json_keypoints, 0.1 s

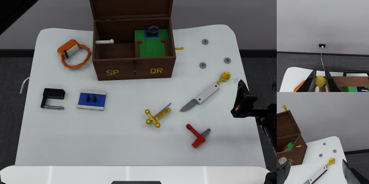R 242 -290 197, 98 5 -18, 1 -97 -23, 88. L 552 99 287, 79 1 -61, 1 -100 0, 14. Camera 5 2 691, 43 -2 -90, -5 -100 0
{"right": {"points": [123.8, -296.1, 219.2, 241.2, -237.4, 209.9, 242.1, -342.3, 184.6]}, "left": {"points": [457.0, 98.4, 360.7, 552.1, 82.1, 287.3, 551.9, 116.1, 287.4]}}

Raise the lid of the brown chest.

{"right": {"points": [123.8, -296.1, 219.3, 241.2, -237.4, 209.9, 242.1, -342.2, 184.7]}, "left": {"points": [472.4, 97.8, 358.3, 568.9, 83.3, 287.1, 569.0, 110.7, 286.9]}}
